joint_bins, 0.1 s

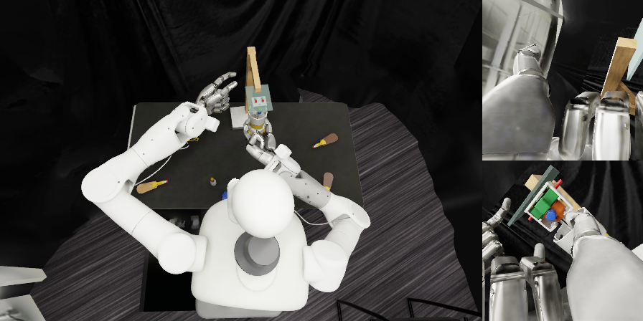R joints 44 -37 33 120 107 -1 20, 491 15 398, 94 5 35, 6 -100 -1, 52, tips -47 -70 202, -43 -131 202, -17 -80 100, 3 -81 93, 21 -87 83. L joints 98 -60 -5 101 23 -14 -2, 564 105 515, 29 -91 30, 81 7 -59, 92, tips -49 53 200, -50 162 198, -13 80 100, 8 81 93, 26 87 83. Camera 1 43 1275, 35 2 -94, 9 -100 1

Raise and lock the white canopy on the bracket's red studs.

126 133 123 125 115 137 132 200 127 131 128 127 124 128 128 128 128 128 128 128 128 128 128 128 128 128 128 128 128 128 251 128 128 128 128 128 128 128 128 128 128 128 128 128 128 128
